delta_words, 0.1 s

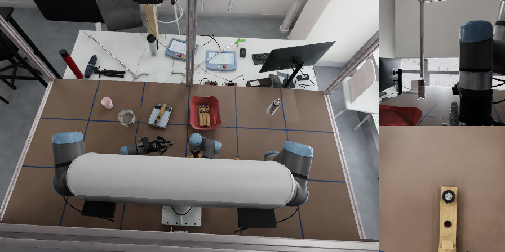R 62 1536 483, 0 100 0, 27 0 -96, 41. L -101 1385 515, 98 0 21, 21 0 -98, 21. Camera 1609, 1 91 42, 100 -2 0

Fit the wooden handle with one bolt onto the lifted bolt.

R right 27 down 28 away 8 cw 2 close 1 L tipaway 0 close 21
